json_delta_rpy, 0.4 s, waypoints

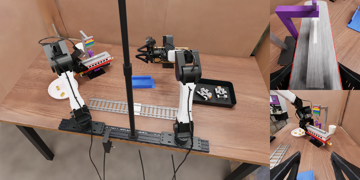R 415 35 220, 1 99 -14, 100 0 0, 54. L 372 377 111, 54 -55 -64, -71 -71 1, 69. Camera -472 -96 919, 65 11 -75, 17 -99 0

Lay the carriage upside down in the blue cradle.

{"right": {"position": {"x": 0.2, "y": -0.4, "z": -1.0}, "rotation": {"roll": 0.1, "pitch": -0.2, "yaw": 0.6}}, "left": {"position": {"x": 4.4, "y": 0.9, "z": 22.0}, "rotation": {"roll": 1.6, "pitch": -2.3, "yaw": -0.2}, "grip": 0.32}}
